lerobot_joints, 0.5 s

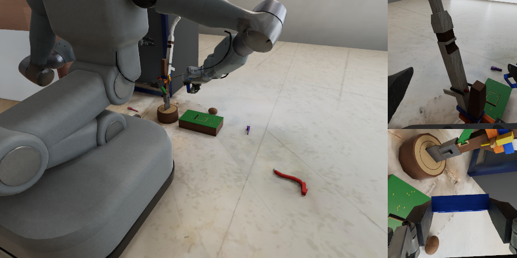R joints -63 15 -16 114 -30 8 -6, 360 -159 265, 48 64 -60, 54 32 77, 58. L joints -106 67 143 -123 -12 31 55, 424 69 454, 54 -79 -28, -82 -57 2, 101. Camera -670 -640 755, 76 33 -56, 40 -92 0
{"right_j1.pos": -62.7, "right_j2.pos": 15.0, "right_j3.pos": -16.4, "right_j4.pos": 114.4, "right_j5.pos": -30.3, "right_j6.pos": 8.2, "right_j7.pos": -6.3, "right_grip.pos": 57, "left_j1.pos": -106.0, "left_j2.pos": 66.9, "left_j3.pos": 142.7, "left_j4.pos": -122.9, "left_j5.pos": -11.8, "left_j6.pos": 31.4, "left_j7.pos": 54.8, "left_grip.pos": 100}

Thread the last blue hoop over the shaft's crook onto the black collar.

{"right_j1.pos": -61.0, "right_j2.pos": 13.4, "right_j3.pos": -14.8, "right_j4.pos": 115.5, "right_j5.pos": -41.3, "right_j6.pos": 11.0, "right_j7.pos": 1.6, "right_grip.pos": 17, "left_j1.pos": -105.7, "left_j2.pos": 65.2, "left_j3.pos": 143.7, "left_j4.pos": -122.9, "left_j5.pos": -13.7, "left_j6.pos": 30.8, "left_j7.pos": 52.9, "left_grip.pos": 100}
